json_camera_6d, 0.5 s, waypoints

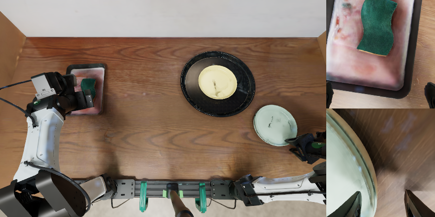R 541 157 752, -19 5 98, 45 89 5, 42. L -334 -34 706, -8 -15 99, 98 -18 6, 91. Camera 789, 0 -34 -94
{"right": {"position": [0.541, 0.157, 0.752], "rotation": [0.870, -0.454, 0.194, 0.454, 0.890, 0.047], "gripper": 0.042}, "left": {"position": [-0.334, -0.034, 0.706], "rotation": [-0.173, -0.971, -0.163, 0.981, -0.184, 0.055], "gripper": 0.091}}

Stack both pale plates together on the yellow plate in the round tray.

{"right": {"position": [0.540, 0.149, 0.755], "rotation": [0.873, -0.450, 0.187, 0.445, 0.893, 0.069], "gripper": 0.044}, "left": {"position": [-0.334, -0.034, 0.706], "rotation": [-0.173, -0.972, -0.162, 0.981, -0.184, 0.055], "gripper": 0.092}}
